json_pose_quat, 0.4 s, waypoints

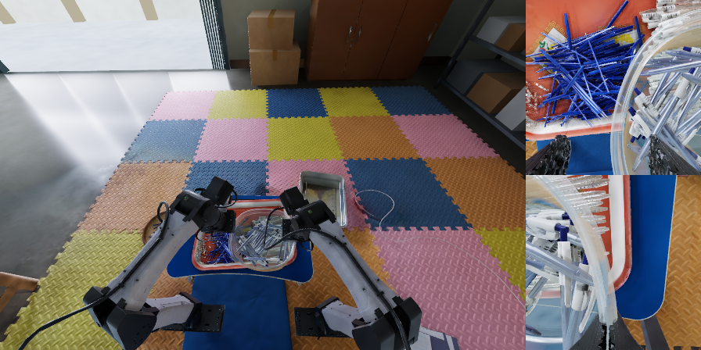R 233 -121 190, 22 4 -97, 1 -100 -4, 3. L 245 116 218, 24 -11 -97, 0 -99 11, 51. Camera -51 -34 862, 63 4 -77, 3 -100 -2
{"right": {"position": [0.233, -0.121, 0.190], "rotation": [0.019, -0.993, -0.001, -0.113], "gripper": 0.003}, "left": {"position": [0.245, 0.116, 0.218], "rotation": [0.056, 0.991, 0.006, 0.119], "gripper": 0.051}}

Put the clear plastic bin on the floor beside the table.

{"right": {"position": [0.254, -0.161, 0.200], "rotation": [0.077, -0.988, 0.012, -0.130], "gripper": 0.000}, "left": {"position": [0.234, 0.166, 0.268], "rotation": [0.049, 0.986, 0.008, 0.160], "gripper": 0.052}}
